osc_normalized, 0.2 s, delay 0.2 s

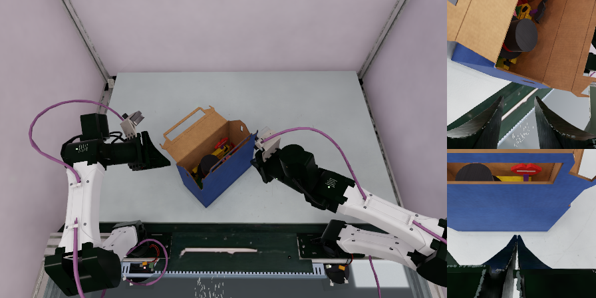R 206 -56 210, 65 65 -40, 71 -71 -1, 0. L 195 206 235, 40 -73 -55, -26 -67 70, 35. Camera -163 11 941, 49 3 -87, 0 -100 -3

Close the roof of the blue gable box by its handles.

[0.000, 0.000, 0.000, -0.006, 0.007, -0.001, 1.00, 0.058, 0.066, -0.079, -0.189, 0.056, 0.096, 0.18]
